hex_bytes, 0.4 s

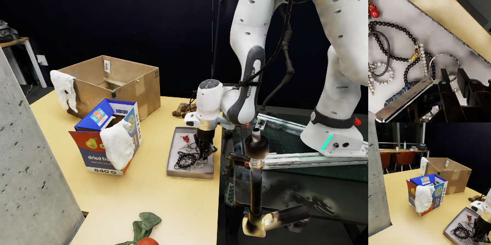R 87 640 664, 0 100 0, 52 0 -85, 18. Camera 683, 0 57 82, 100 0 0

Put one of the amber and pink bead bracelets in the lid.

9DE5847037F880076AB99
